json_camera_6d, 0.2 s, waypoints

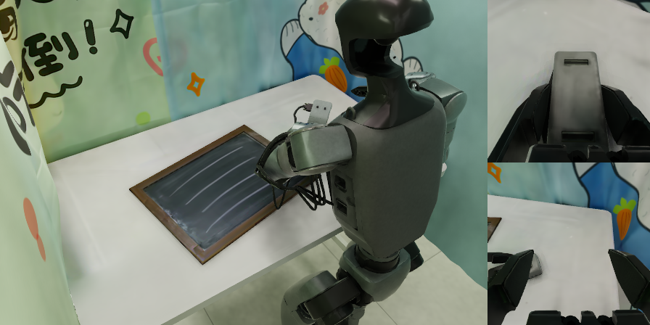R 335 -215 1104, -63 -15 77, 73 -45 51, 81. L 222 -85 1149, 34 -10 94, 92 25 -30, 52. Camera 738, 0 -74 -68
{"right": {"position": [0.335, -0.215, 1.104], "rotation": [-0.272, -0.880, -0.390, 0.730, -0.453, 0.512], "gripper": 0.081}, "left": {"position": [0.222, -0.085, 1.149], "rotation": [0.208, -0.962, -0.178, 0.919, 0.254, -0.303], "gripper": 0.052}}

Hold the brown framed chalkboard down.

{"right": {"position": [0.335, -0.215, 1.104], "rotation": [-0.272, -0.880, -0.390, 0.730, -0.453, 0.512], "gripper": 0.082}, "left": {"position": [0.222, -0.085, 1.149], "rotation": [0.207, -0.962, -0.178, 0.919, 0.254, -0.303], "gripper": 0.010}}
